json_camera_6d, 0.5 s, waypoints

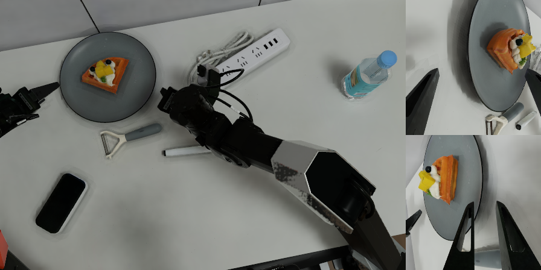R -79 -89 815, -54 -50 68, 66 25 71, 19. L -340 -88 813, 49 -52 70, 67 -29 -69, 86. Camera 836, 0 -21 -98
{"right": {"position": [-0.079, -0.089, 0.815], "rotation": [0.527, -0.827, -0.194, 0.659, 0.255, 0.707], "gripper": 0.019}, "left": {"position": [-0.340, -0.088, 0.813], "rotation": [-0.558, -0.805, -0.201, 0.667, -0.291, -0.686], "gripper": 0.086}}

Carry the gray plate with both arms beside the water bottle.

{"right": {"position": [-0.090, -0.093, 0.826], "rotation": [0.544, -0.819, -0.181, 0.646, 0.271, 0.714], "gripper": 0.018}, "left": {"position": [-0.345, -0.087, 0.810], "rotation": [-0.581, -0.794, -0.183, 0.644, -0.310, -0.699], "gripper": 0.087}}
